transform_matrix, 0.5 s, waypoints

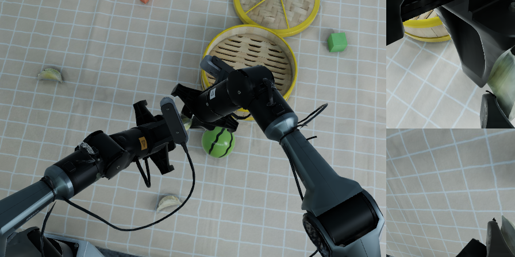R 320 72 130, -6 47 -88, -23 -86 -45, 22. L 288 99 128, 51 -37 -78, -80 -54 -26, 21. Camera 17 5 1017, 30 6 -95, 19 -98 0
right matrix: 0.971 -0.232 -0.056 0.320 -0.180 -0.865 0.469 0.072 -0.157 -0.445 -0.882 0.130; gripper: 0.022
left matrix: 0.324 -0.797 0.509 0.288 -0.752 -0.544 -0.373 0.099 0.574 -0.262 -0.775 0.128; gripper: 0.021

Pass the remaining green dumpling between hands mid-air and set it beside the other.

right gripper: 0.050
left matrix: 0.331 -0.798 0.504 0.288 -0.753 -0.545 -0.369 0.100 0.569 -0.258 -0.781 0.125; gripper: 0.016
